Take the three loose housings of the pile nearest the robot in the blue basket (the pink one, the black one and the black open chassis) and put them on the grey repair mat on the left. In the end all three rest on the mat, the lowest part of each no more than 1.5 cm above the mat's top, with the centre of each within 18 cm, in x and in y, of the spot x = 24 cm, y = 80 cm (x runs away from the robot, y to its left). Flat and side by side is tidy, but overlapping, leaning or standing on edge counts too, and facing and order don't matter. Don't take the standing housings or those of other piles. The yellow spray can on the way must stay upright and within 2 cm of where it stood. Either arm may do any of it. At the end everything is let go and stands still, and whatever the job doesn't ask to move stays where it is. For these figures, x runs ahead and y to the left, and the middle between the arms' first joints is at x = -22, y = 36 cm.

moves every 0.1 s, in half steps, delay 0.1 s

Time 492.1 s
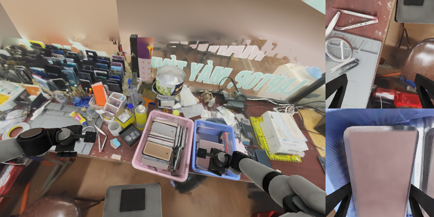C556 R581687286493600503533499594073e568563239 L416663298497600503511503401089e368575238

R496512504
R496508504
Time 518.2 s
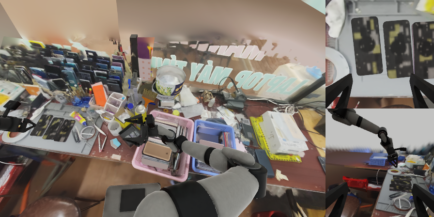C556 R471634308402483493493500600084e563592261 L337673327506590543599499489075e365586239

L502492494
hold
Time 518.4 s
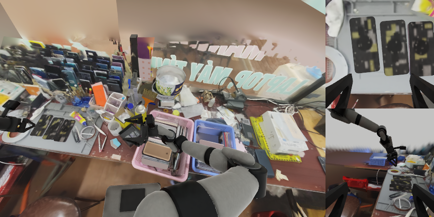C556 R471634308402483493493500600084e563592261 L337672327506590542599499488075e365584238

hold
hold
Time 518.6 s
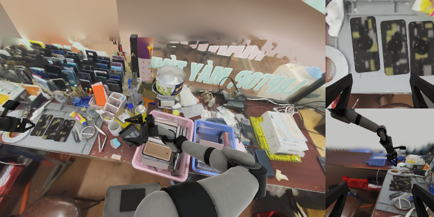C556 R471634308402483493493500600084e563592261 L337672327506590543599499488075e365584238

hold
hold
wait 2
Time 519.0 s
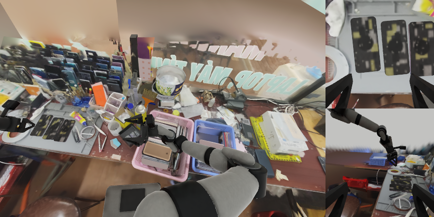C556 R471634308402483493493500600084e563592261 L337672327506590542599499489075e365584238

hold
hold
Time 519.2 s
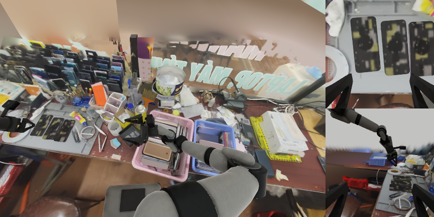C556 R471634308402483493493500600084e563592261 L337672327506590543599499489075e365584238

hold
hold
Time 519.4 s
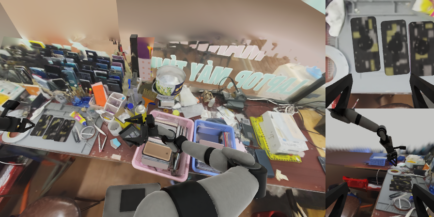C556 R471634308402483493493500600084e563592261 L337672327506590542599499489075e365584238

hold
hold
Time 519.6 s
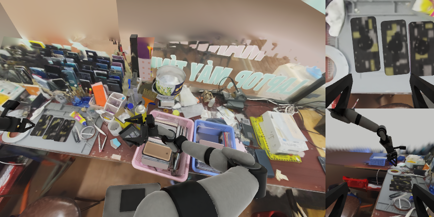C556 R471634308402483493493500600084e563592261 L337672327506590542599499489075e365584238

done
